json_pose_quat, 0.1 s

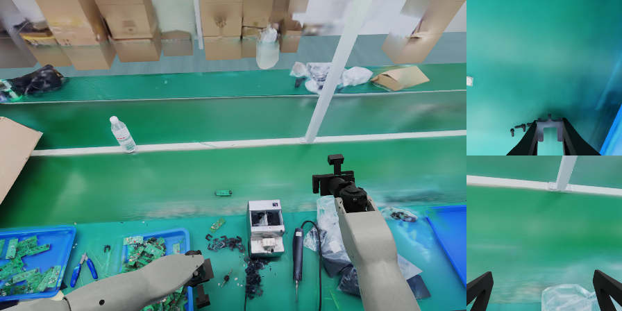R 598 -291 261, 78 -6 -63, 2 -99 13, 89. L 317 179 12, 0 0 -100, -27 96 0, 21. Base. Camera 163 63 979, 60 -2 -80, -2 -100 0
{"right": {"position": [0.598, -0.291, 0.261], "rotation": [0.052, 0.901, 0.038, 0.429], "gripper": 0.089}, "left": {"position": [0.317, 0.179, 0.012], "rotation": [0.000, 0.138, -0.990, 0.001], "gripper": 0.021}, "base": [0.000, 0.000, 0.000]}

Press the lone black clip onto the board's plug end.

{"left": {"rotation": [0.000, 0.139, -0.990, 0.000], "gripper": 0.012}}
